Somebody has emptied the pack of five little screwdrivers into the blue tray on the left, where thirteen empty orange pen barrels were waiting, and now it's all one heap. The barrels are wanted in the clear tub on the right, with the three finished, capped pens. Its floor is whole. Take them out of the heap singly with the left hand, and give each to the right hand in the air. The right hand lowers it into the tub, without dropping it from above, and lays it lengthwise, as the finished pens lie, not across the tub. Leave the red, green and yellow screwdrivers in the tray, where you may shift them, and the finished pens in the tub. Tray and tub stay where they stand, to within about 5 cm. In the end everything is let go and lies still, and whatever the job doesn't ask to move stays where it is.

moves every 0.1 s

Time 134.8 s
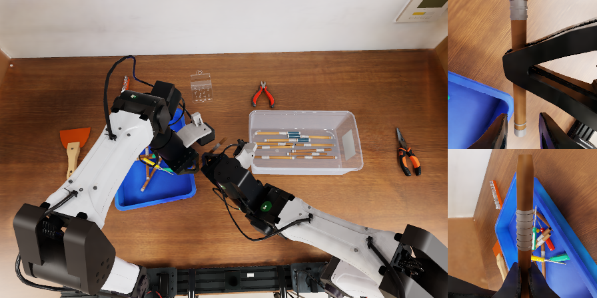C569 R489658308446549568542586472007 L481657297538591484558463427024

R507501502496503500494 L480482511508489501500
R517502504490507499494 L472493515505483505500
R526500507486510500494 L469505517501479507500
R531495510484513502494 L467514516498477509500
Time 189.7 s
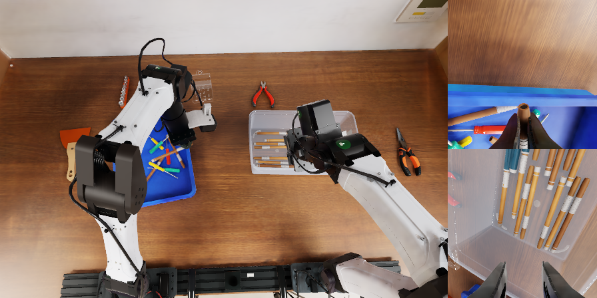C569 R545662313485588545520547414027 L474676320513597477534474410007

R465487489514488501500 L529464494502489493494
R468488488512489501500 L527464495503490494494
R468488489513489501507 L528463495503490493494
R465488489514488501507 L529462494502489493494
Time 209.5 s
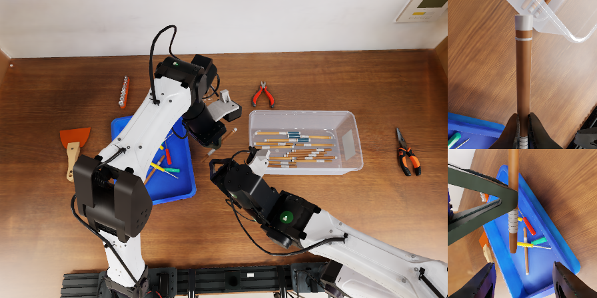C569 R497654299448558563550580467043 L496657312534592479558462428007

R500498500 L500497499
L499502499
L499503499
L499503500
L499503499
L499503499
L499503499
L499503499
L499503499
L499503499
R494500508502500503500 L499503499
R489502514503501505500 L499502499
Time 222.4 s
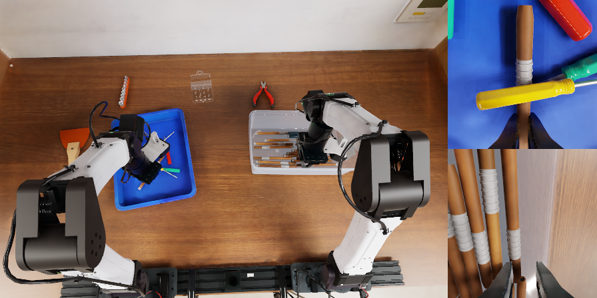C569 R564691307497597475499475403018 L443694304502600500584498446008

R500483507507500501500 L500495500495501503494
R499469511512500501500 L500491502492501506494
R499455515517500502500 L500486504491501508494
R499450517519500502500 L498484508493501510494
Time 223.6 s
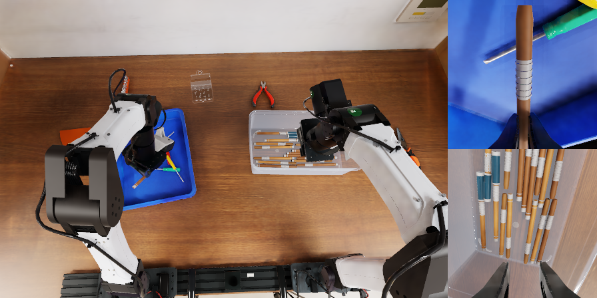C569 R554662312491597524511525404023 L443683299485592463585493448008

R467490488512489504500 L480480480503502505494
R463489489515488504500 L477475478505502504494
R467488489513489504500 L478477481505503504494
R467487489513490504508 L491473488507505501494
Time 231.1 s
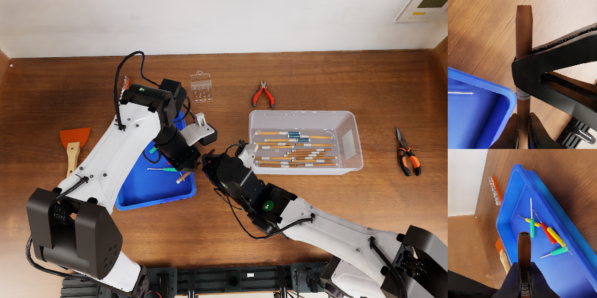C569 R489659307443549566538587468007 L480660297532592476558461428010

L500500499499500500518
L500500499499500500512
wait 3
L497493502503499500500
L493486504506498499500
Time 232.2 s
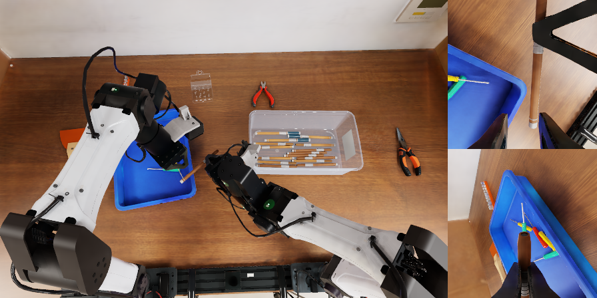C569 R492662307447554566541584464007 L474653299535593486560466428024

R523492512492509502494 L462497499
R525488514492510503494 L458499499
R524481516492511505494 L464499499502502500500
R525477520491512506494 L471499498502503501500
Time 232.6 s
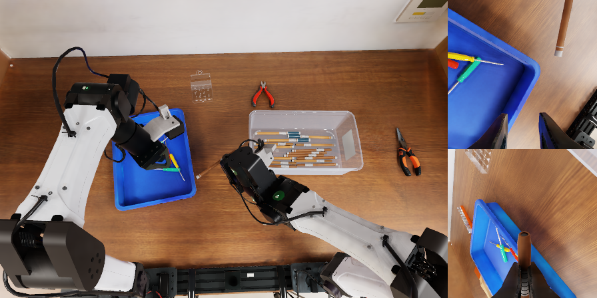C569 R504666309459566563540575448007 L463653299536592486561465428024

R518475518493510507494 L479499498502503501500
R518475519493510507494 L487499498502503501500
R522478519491511506494 L491499498502502502500
R518478518494510506494 L493499498
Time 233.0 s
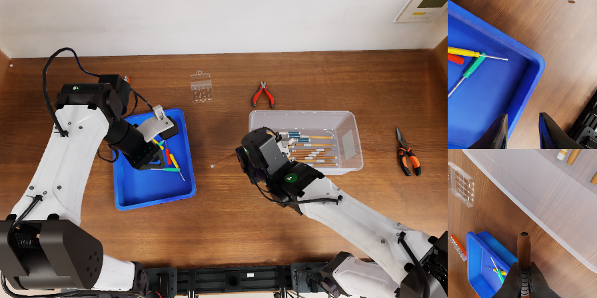C569 R515666313469574559533567433007 L460653299537592486559466427024

R519479519494510506494 L493500498
R523483519491511505494 L493500498
R519484518493510505494 L493500498
R519487520492510505494 L493500498
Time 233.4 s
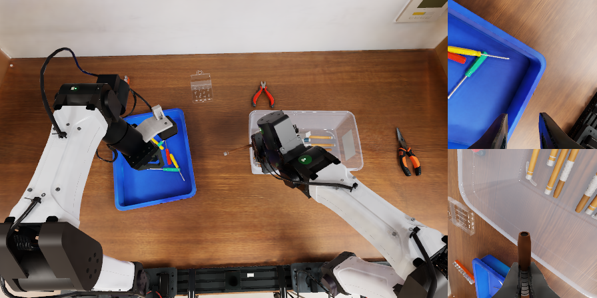C569 R525664317476580555523559423007 L459652299536592488559467426024

R524491519490511503494 L495501498
R520490518492510503494 L497502498
R521489519492510503494 L499502498
R522490519491510503494 L500501498
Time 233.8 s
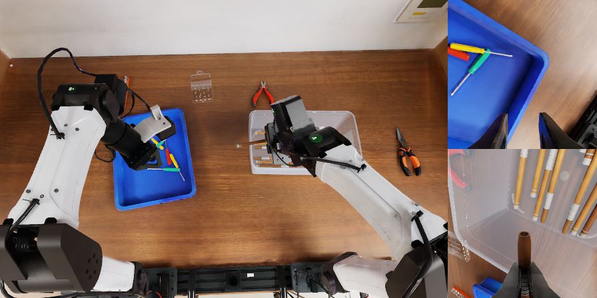C569 R536664320484588546514548413007 L458652299535593488559468426024

R521491520493510503494 L500501498
R517491518494508503494 L500501498
R514491515495507503494
R512491515496507503494
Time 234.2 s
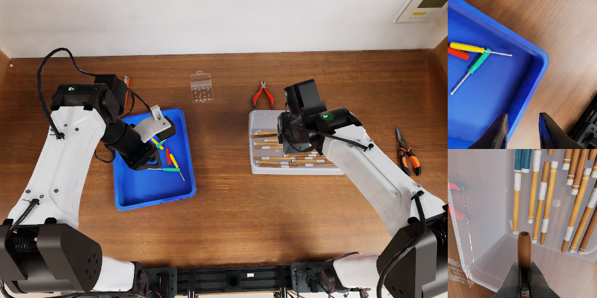C569 R544664323489592538506539408007 L458652299535593488559468426024

R509491514497506503494 L500502499
R507491513498505503494
R505492511498504503494
R505492510499504503494
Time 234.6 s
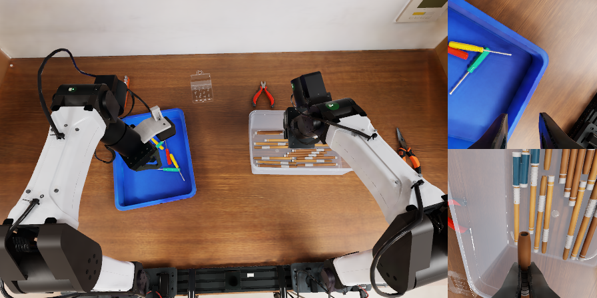C569 R547664324491594534501534406007 L458652299535593487559468426024

R504492510499504503494
R504492511499504503494
R504492511499504503494
R502492509500503503494
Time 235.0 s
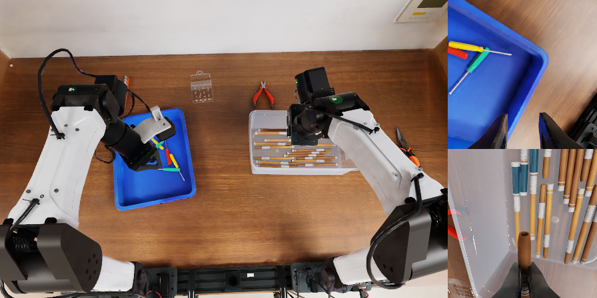C569 R549664325492595532499532405007 L458652299535593487559468426024

R499492508501502503494
R497492507
R497492507
R497492507
R497492507
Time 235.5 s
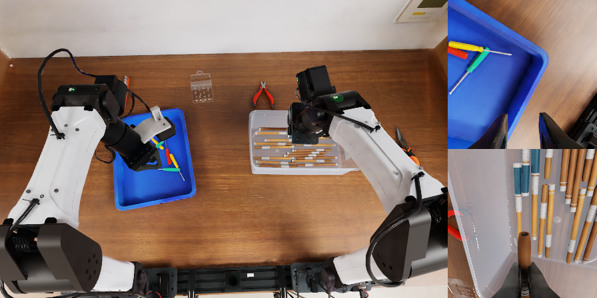C569 R550663326492594532497532405007 L458652299535593487559468426024

R498494505
R499497503
hold
hold
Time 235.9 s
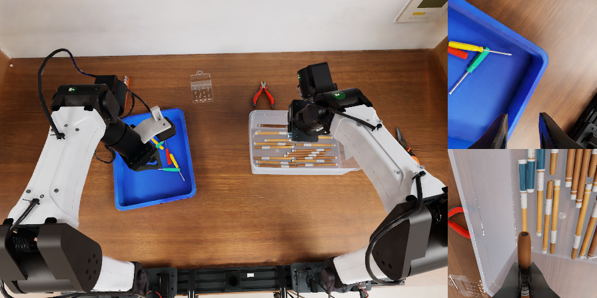C569 R549662327490594533496532405007 L458652299535593487559468426024

hold
hold
R500515499495500498494
R501530498490500497494
R501533498490500497494
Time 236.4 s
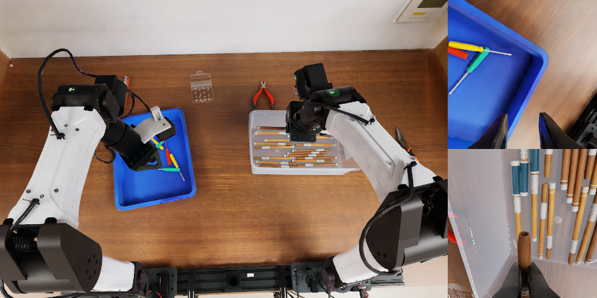C569 R549668327492596526496526404007 L458652299535593487559468426024

R501535496490500497494
R501534495490500497494
R501530495491499497494
R501528494492499497494
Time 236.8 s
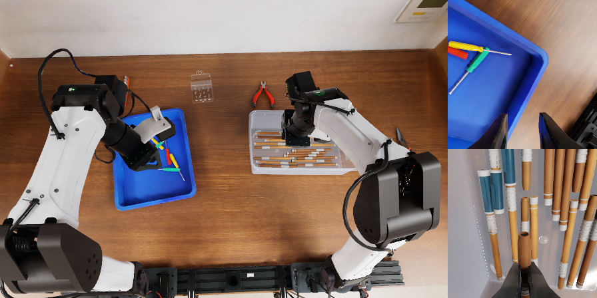C569 R550679325494599514497514401007 L458652299535593487559468426024

R501523495493499498494
R501522495494499498494
R501520495494499498494
R501516495495499498494
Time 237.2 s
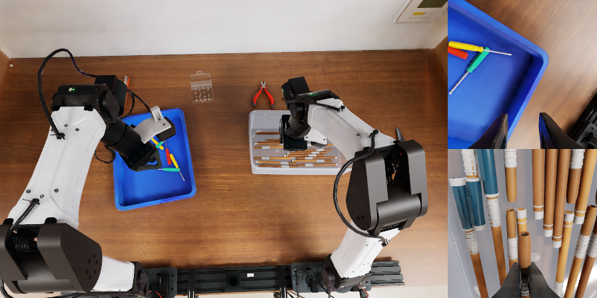C569 R550686324496600507497507400007 L458652299535593487559468426024

R501512496497499498494
R501510497498499499494
R501509497497499499494
R501511495497499498494
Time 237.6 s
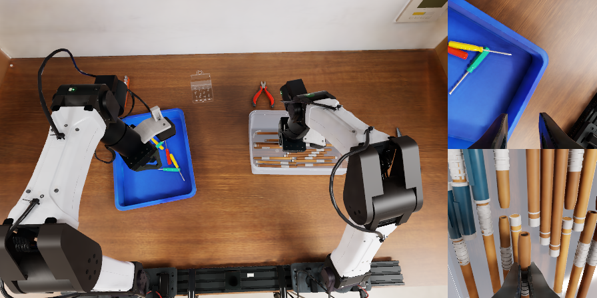C569 R550689323496600504497504400007 L458652299535593487559468426024

R501512496497499498494
R501509496
R501507496
R501504497
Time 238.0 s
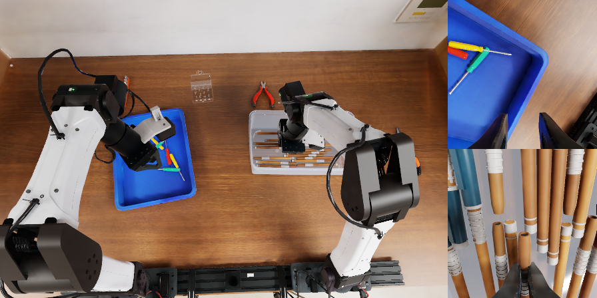C569 R550691322497600502497502400007 L458652299535593487559468426024

R501504497
R501504497
R501504497
R501504497
R501504497
R502503497
R502503497
R501503497
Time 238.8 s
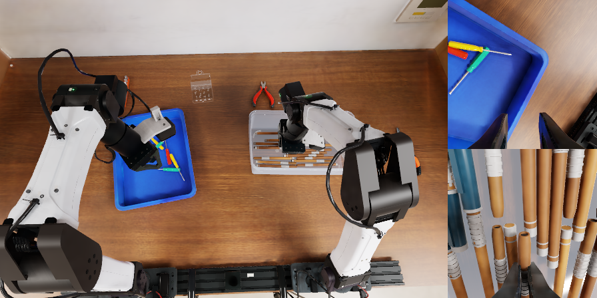C569 R551691322497600502497502400007 L458652299535593487559468426024

R501502497
R500501498
hold
hold
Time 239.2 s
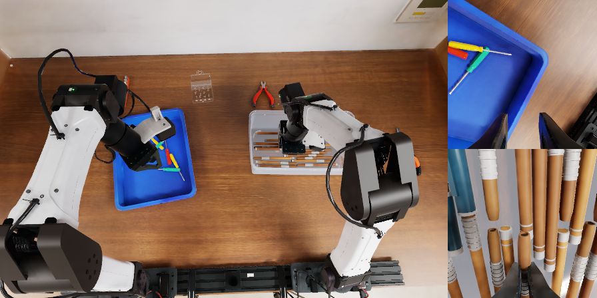C569 R551692321498600501497501400007 L458652299535593487559468426024

hold
R500500500500500500514
R500500500500500500512
R500500500500500500508
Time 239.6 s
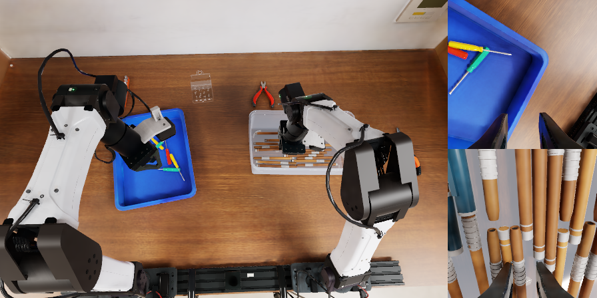C569 R551692321498600501497501400018 L458652299535593487559468426024

hold
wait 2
R500491503502500501500
R499483505505500502500
R497463510511500503500
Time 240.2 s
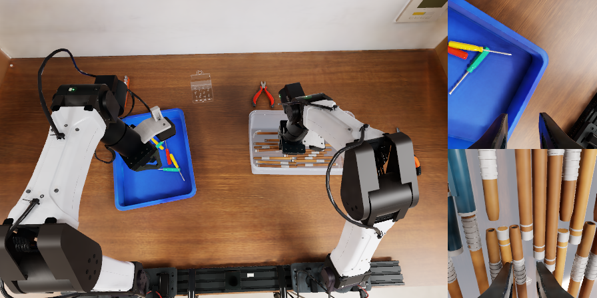C569 R551691321498600502497502400018 L458652299535593487559468426024

R496442514517500504500
R496424516523500506500
R496418514524500506500
R497435509519500505500
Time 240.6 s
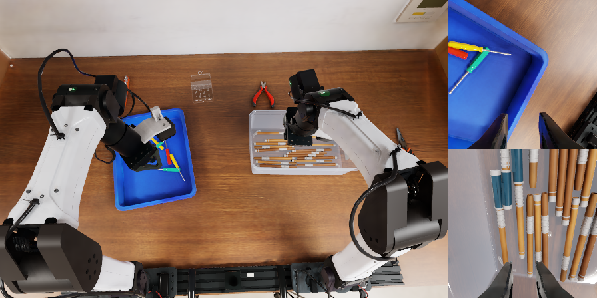C569 R550672326494597523496523403018 L458652299535593487559468426024

R498452506514500504500
R499471503508500502500
R498480502505500502500
R499483502505500502500
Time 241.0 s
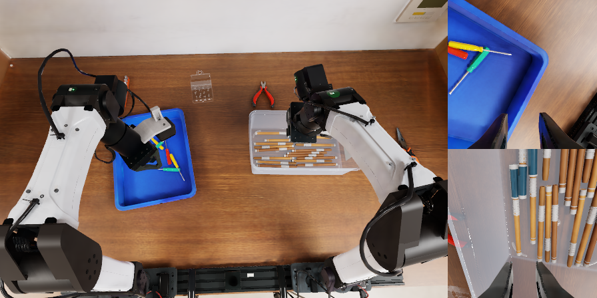C569 R550666327492596528496528404018 L458652299535593487559468426024

R499483502505500502500
R498484502504500502500
R498484502504500502500
R498486502504500501500
R498490502
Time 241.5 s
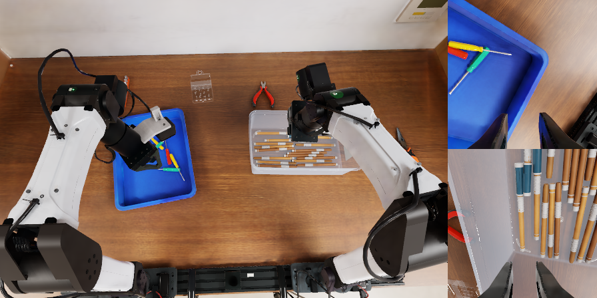C569 R550663327492595531496531405018 L458652299535593487559468426024

R499494502
R500497502
R500498502
R499498502
R499498502
R499498502
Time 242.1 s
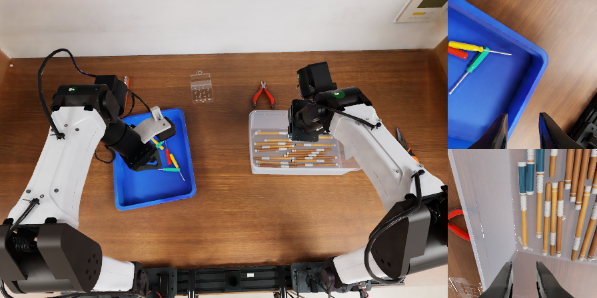C569 R550663327492594532496532405018 L458652299535593487559468426024

hold
hold
hold
hold
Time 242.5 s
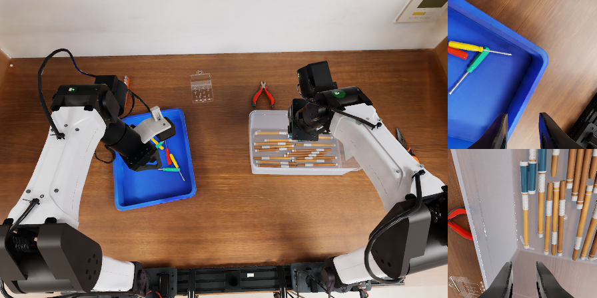C569 R550662328492594533496532405018 L458652299535593487559468426024

hold
hold
hold
hold
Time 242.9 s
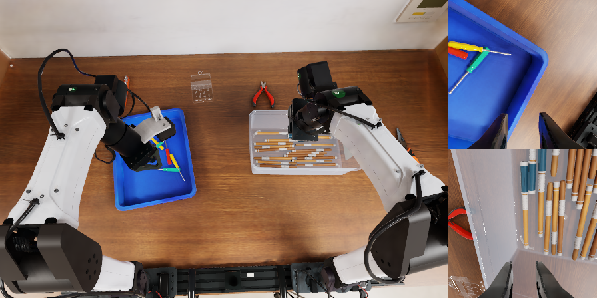C569 R550662328492594533496532405018 L458652299535593487559468426024

hold
hold
hold
hold
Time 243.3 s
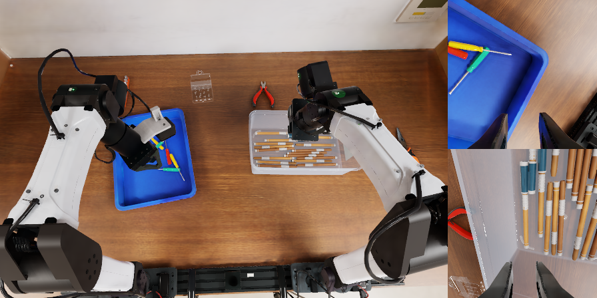C569 R550662328492594533496532405018 L458652299535593487559468426024

done
